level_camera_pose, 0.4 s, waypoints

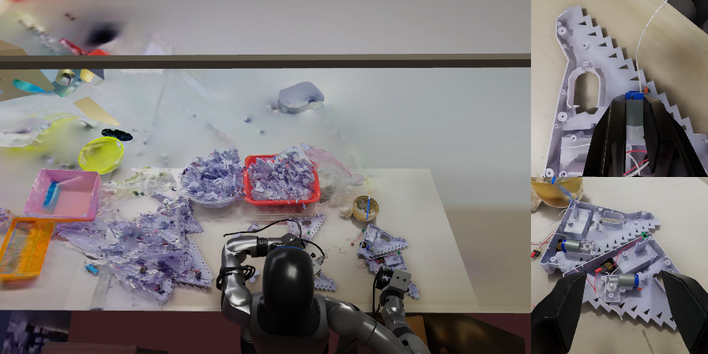R 418 1015 263, 31 46 83, 94 -1 -34, 58. L 135 1062 259, 35 82 -45, -77 -2 -64, 11. Camera 1102, -1 84 54, 100 1 0
R604754316531546583594499466058 L534765315535582455423498436011

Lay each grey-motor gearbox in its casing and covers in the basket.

R604754316530546583594499466059 L534766315535582455423498437030
